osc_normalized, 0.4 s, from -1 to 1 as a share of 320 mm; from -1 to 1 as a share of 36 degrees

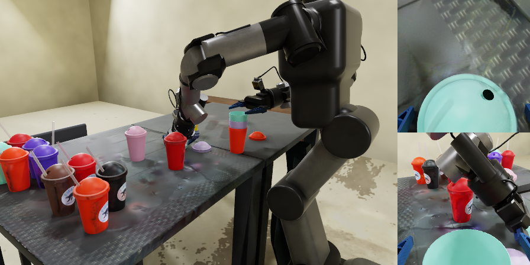R 281 4 186, 33 93 -14, 94 -33 0, 100. L 517 130 14, 58 -34 -74, -50 -87 0, 100. Camera -309 1040 459, 58 -75 -30, -79 -62 1

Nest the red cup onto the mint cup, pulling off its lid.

[0.000, 0.000, 0.000, 0.000, 0.000, 0.000, -0.99, -0.002, 0.001, 0.154, 0.000, 0.000, 0.000, -0.99]
